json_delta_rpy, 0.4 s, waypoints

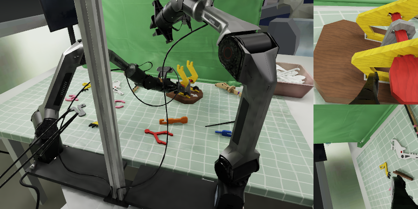R 360 30 364, 60 60 -53, -28 -46 -84, 23. L 477 -47 71, 76 -49 -43, -42 -87 26, 57. Camera -390 -207 531, 81 25 -54, 29 -96 0

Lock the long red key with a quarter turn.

{"right": {"position": {"x": 0.1, "y": 0.2, "z": -0.1}}, "left": {"position": {"x": -1.8, "y": -4.3, "z": 6.0}, "rotation": {"roll": 16.7, "pitch": -7.9, "yaw": -1.0}, "grip": 0.58}}
